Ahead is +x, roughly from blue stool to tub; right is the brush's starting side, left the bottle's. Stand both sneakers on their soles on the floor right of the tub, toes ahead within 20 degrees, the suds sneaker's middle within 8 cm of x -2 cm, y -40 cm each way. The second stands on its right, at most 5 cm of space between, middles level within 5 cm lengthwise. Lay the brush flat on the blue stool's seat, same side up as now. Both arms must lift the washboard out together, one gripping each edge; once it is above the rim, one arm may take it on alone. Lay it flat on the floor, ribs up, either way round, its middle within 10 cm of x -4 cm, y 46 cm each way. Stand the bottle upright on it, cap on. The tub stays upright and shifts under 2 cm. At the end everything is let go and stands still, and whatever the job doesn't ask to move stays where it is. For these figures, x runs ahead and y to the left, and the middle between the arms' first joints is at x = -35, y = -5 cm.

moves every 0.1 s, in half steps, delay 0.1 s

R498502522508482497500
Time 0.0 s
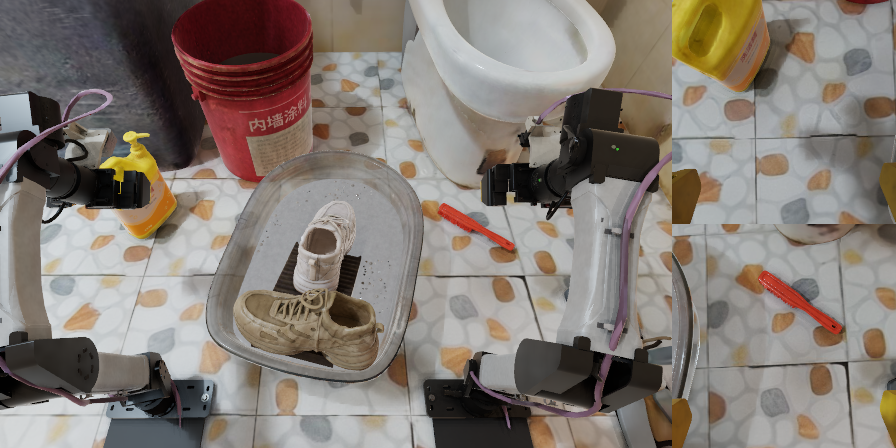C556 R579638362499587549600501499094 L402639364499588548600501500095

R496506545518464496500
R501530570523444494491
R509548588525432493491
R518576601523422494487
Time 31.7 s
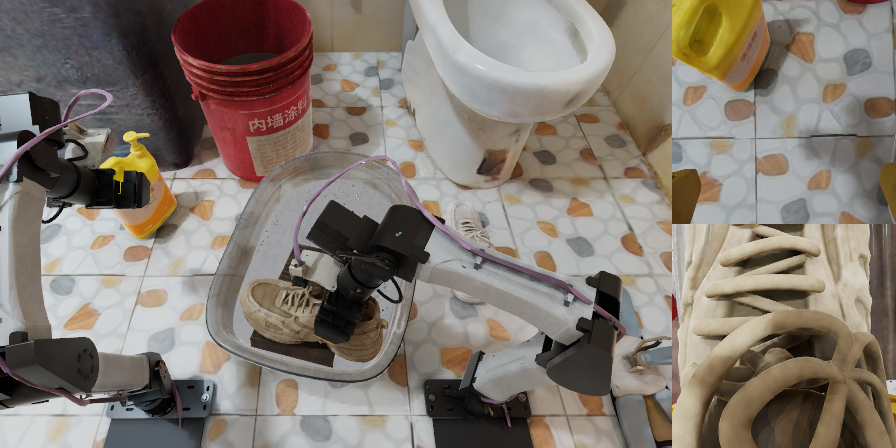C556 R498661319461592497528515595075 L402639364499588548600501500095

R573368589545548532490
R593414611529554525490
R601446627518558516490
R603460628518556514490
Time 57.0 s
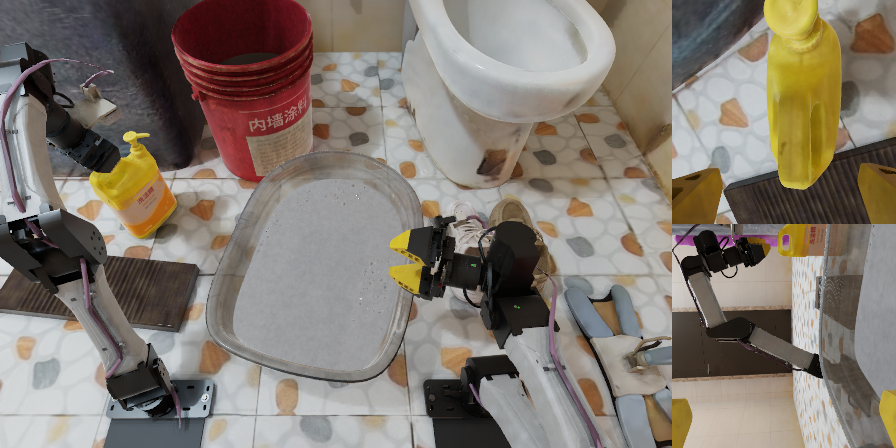C556 R522649337403508525508600503094 L379647396493594535586523455072

L500496498
L500496498
L502496498
L502496498
L500496498
L502496498
L502496498
L500496498
hold
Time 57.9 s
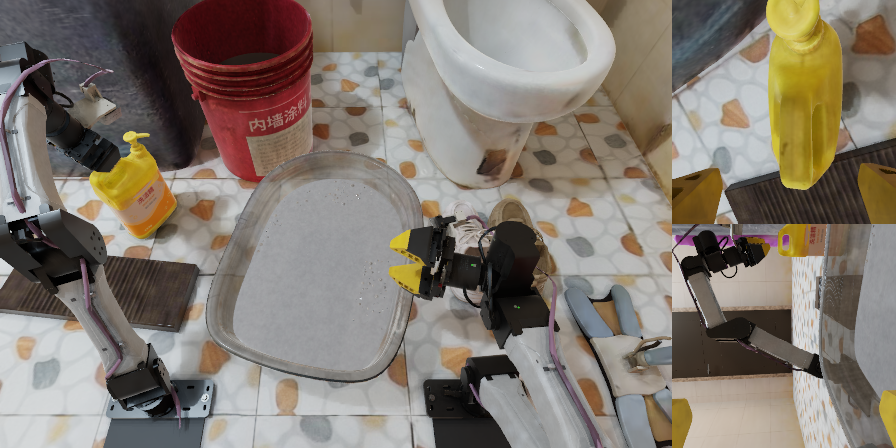C556 R522649337403508525508600503094 L379647396493593535586523455072

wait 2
L502504498
L500504498
L496514502
L491524507496498498500
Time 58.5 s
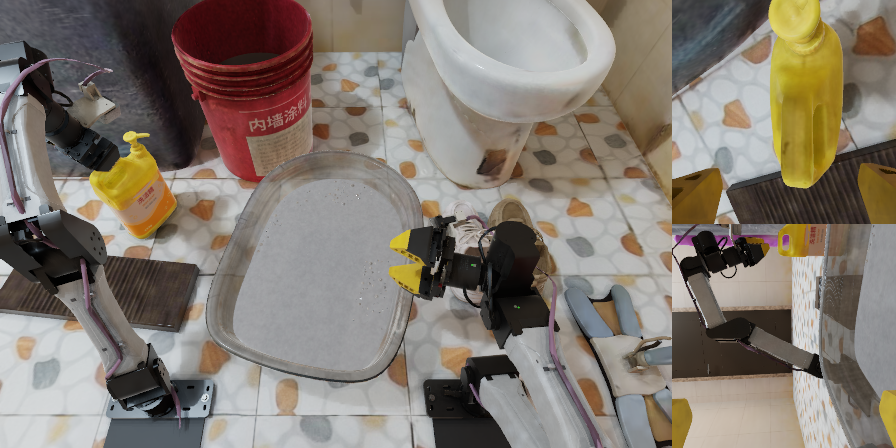C556 R522649337403508525508600503094 L379646396493593536586524455072

L485548512494498497500
L479566516494496497500
L484580518492498497491
L484572518498498498491
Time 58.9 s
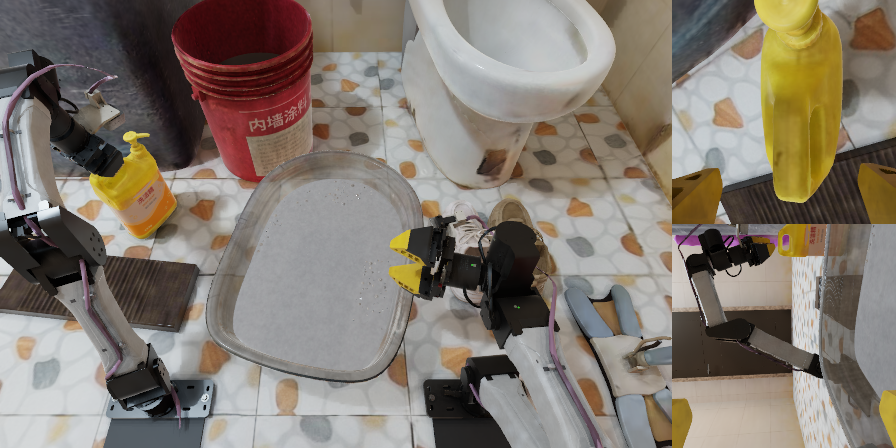C556 R522649337403508525508600503094 L379653397494595531587520454070

L489552509500498500488
L496544498498498498493
L496524498
L494514501
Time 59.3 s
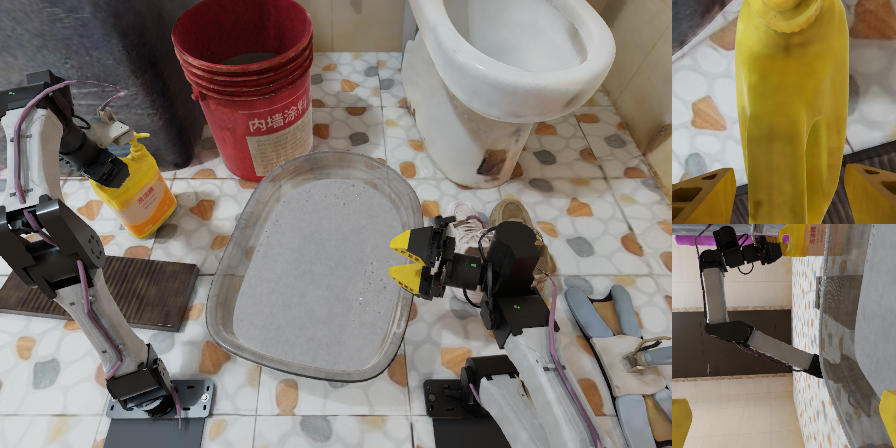C556 R522649337403508525508600503094 L378663396496596527587517454057

L494506503
L494506501
L494506499
L494508499
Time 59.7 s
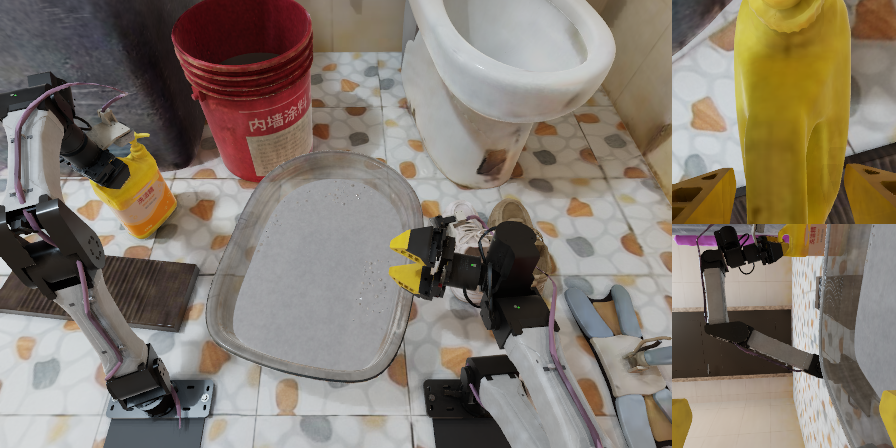C556 R522649337403508525508600503094 L378663397496596527587517454057

L496506498
L496504500
hold
hold
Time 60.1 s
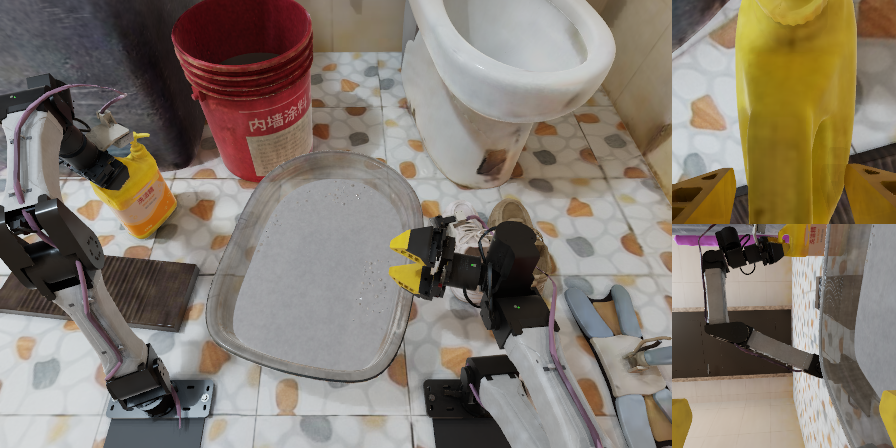C556 R522649337403508525508600503094 L378664396496596527587517454057

L502502500500500500460
L502502500500500500460
L502502500500500500463
L504502500498500498477
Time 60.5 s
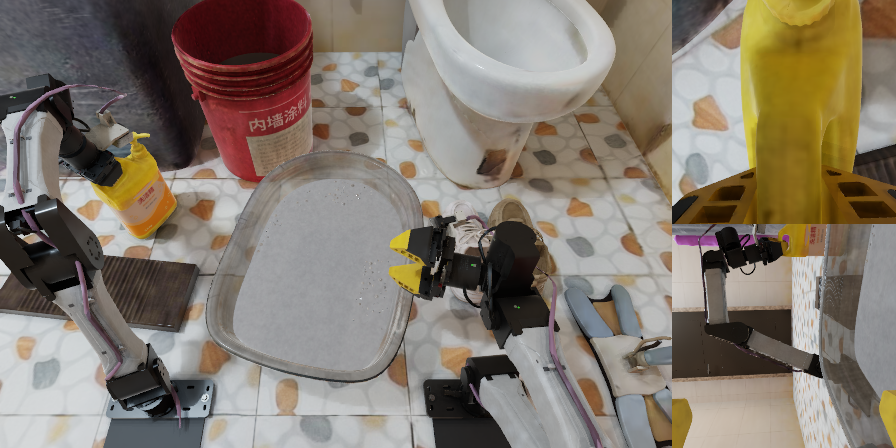C556 R522649337403508525508600503094 L377664397495596528587518454024

L504502500498500498477
L504500500498500498477
hold
hold
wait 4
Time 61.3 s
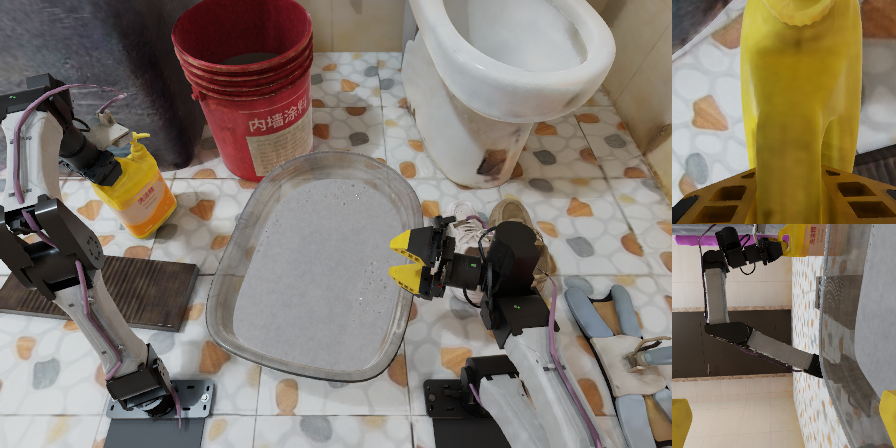C556 R522649337403508525508600503094 L377664397495596528587518454024

hold
hold
hold
L489458509515500505490
L480416520529498509490
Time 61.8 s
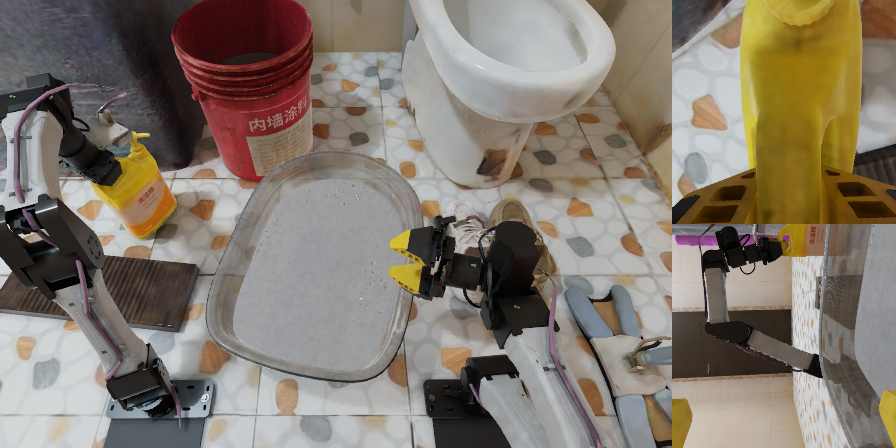C556 R522649337403508525508600503094 L377664397495596527588517455024

L479392508527496509490
L476372498527492509490
L458356498542470516490
L443352494554450519490
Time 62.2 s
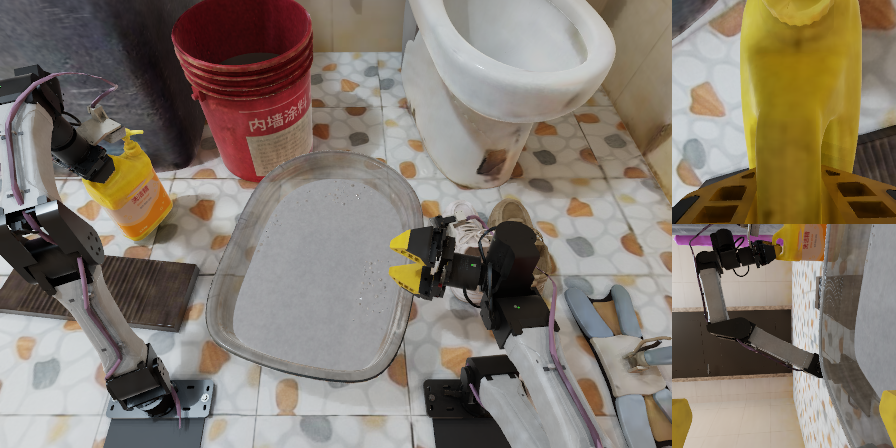C556 R522649337403508525508600503094 L376657394496597525589515457023

L439386468546424518490
L436398442540408516490
L435404428542402518490
L435406428546400520490
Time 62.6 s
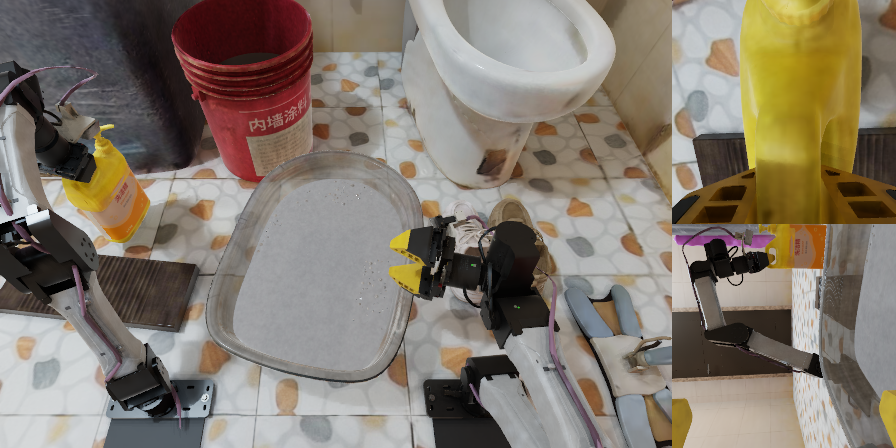C556 R522649337403508525508600503094 L370652385486597522598517487023

L436412426547400524490
L437418428545402526490
L437424430545402528490
L432428426541402530490
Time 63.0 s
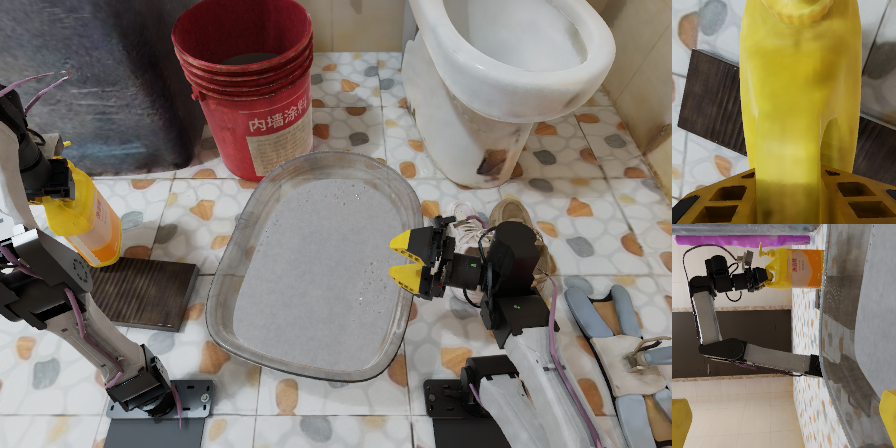C556 R522649337403508525508600503094 L366651369477596513593518531023

L428430427540404534490
L424432427538406536490
L430452441534424537490
L435470452532440537490
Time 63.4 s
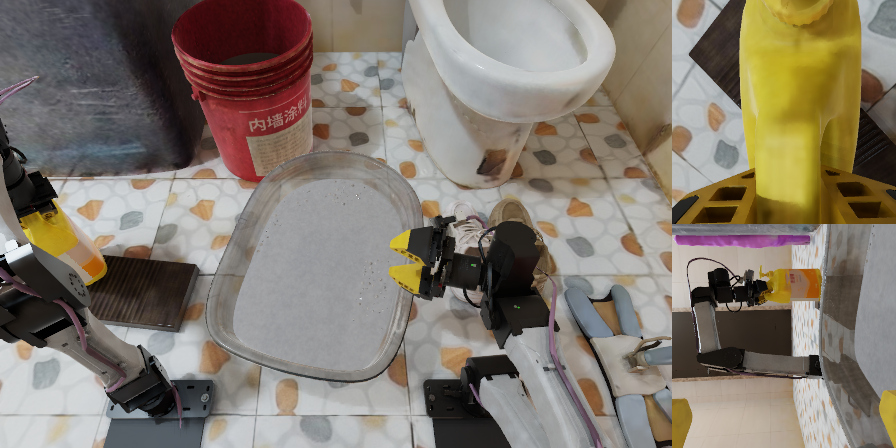C556 R522649337403508525508600503094 L361650357472596505571517568023

L459494468519466530490
L474508482512486521490
L485508491504494516490
L493520489497498506490
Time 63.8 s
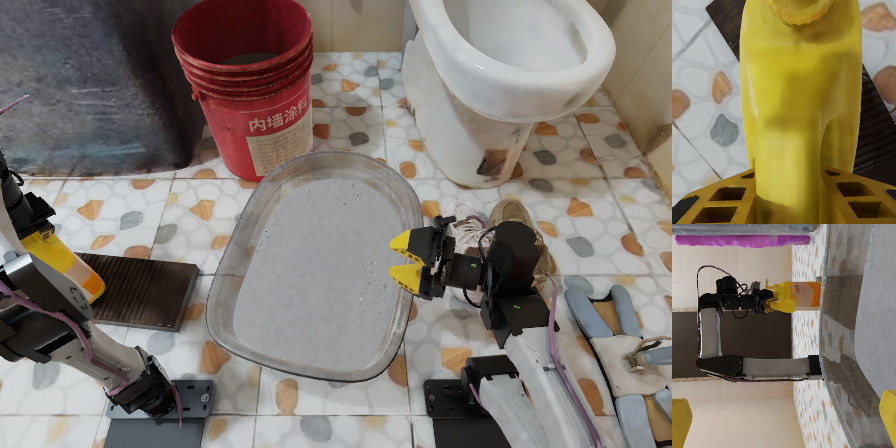C556 R522649337403508525508600503094 L361656349472596499560518578024

L489518495495498507528
L483516496497498508528
L489514491493498507535
L492508485490498505513
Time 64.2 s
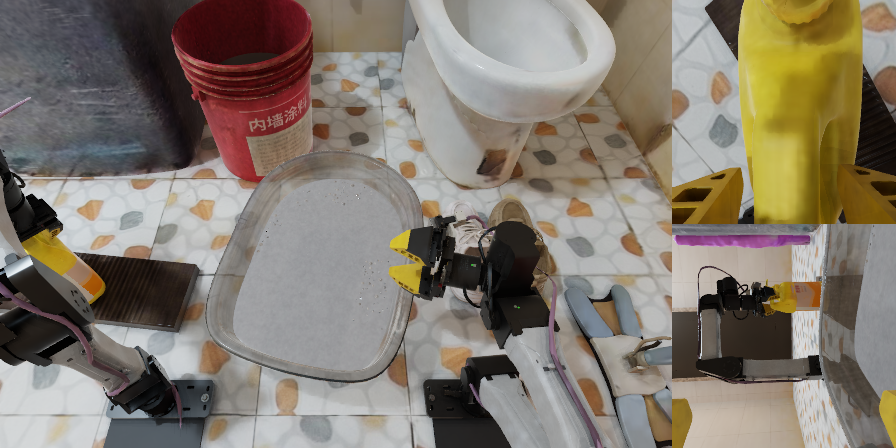C556 R522649337403508525508600503094 L361656349472596500560518578049

L494488484490496505512
L494470482491496507507
L496446484502494516510
L500436482508494521507
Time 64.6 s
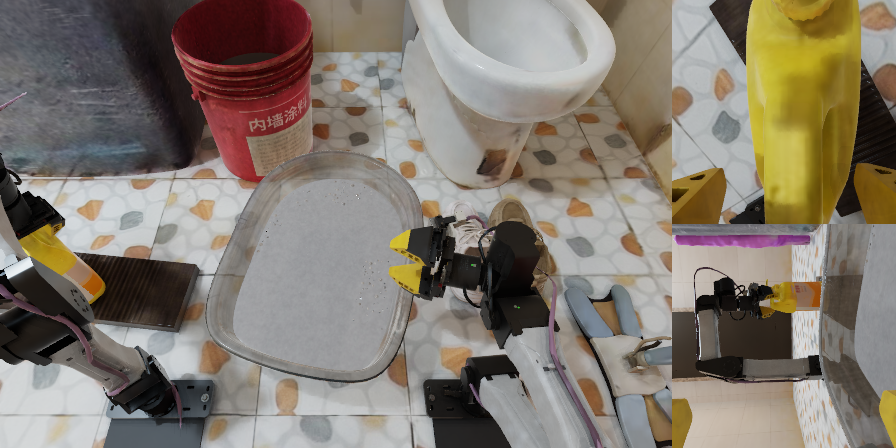C556 R522649337403508525508600503094 L361652348472596500559517579069

L528436457515496525505
L552428435523498530500
L557438426523500528500
L550458433520500524500
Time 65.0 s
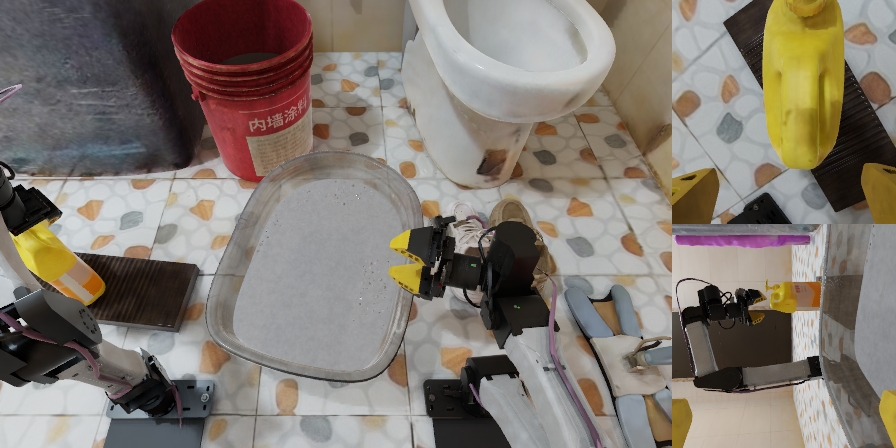C556 R522649337403508525508600503094 L368641343463592512558513580075

L519488464508498515500
L497510488497496508500
L484518502493496507500
L482518504493496507500
